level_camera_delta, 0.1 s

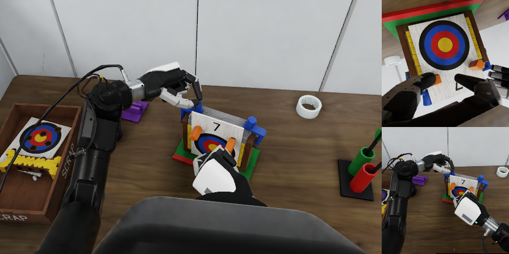R 63 675 429, 10 39 92, -92 -31 23, 27, tips -5 118 183, -5 164 178, -14 122 115, -33 124 111, -52 128 109. L 20 620 555, 85 38 -37, 40 0 92, 3, tips 9 133 173, 7 154 171, 17 123 114, 36 124 110, 55 128 108. Camera 815, 0 79 61, 100 0 0

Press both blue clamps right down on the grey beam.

R506499502500501496507t500500500i500499500m500500500r500500500 L500500500500500500499t500500500i500500500m500500500
